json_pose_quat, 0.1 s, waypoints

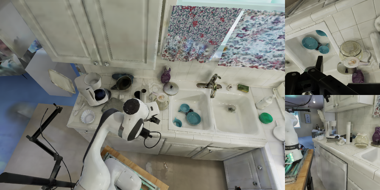R 342 15 647, 35 -9 -93, -1 100 -10, 88. Camera 5 -142 1517, 45 27 -85, 52 -85 0
{"arm": {"position": [0.342, 0.015, 0.647], "rotation": [0.177, -0.016, 0.983, -0.047], "gripper": 0.088}}

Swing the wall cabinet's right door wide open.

{"arm": {"position": [0.355, 0.070, 0.667], "rotation": [0.190, -0.018, 0.981, -0.036], "gripper": 0.085}}
